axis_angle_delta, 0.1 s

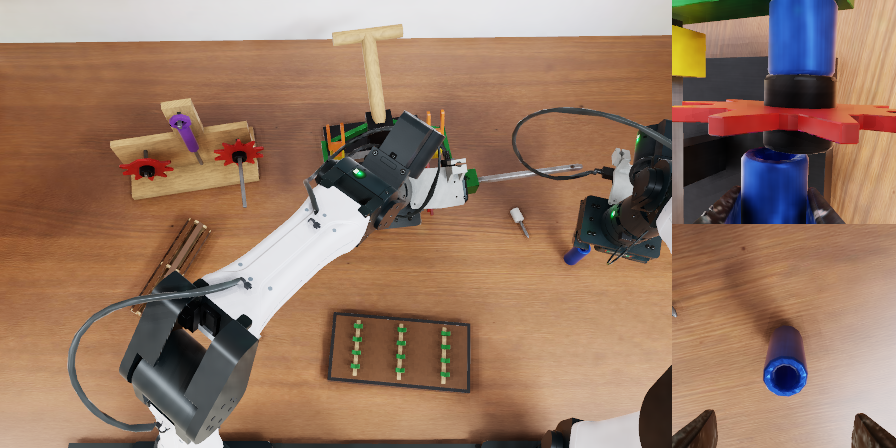R 309 -326 102, 14 -3 -99, -26 -97 -1, 51. L 384 -45 134, 47 -27 -84, -88 -13 -45, 22. Camera 25 41 881, 37 2 -93, 0 -100 -2

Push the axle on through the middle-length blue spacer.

right position: 0.0 0.0 0.0; gripper: 5.1
left position: -0.5 -0.2 -0.6; rotation: 0.14 0.89 0.43 1.3; gripper: 1.2
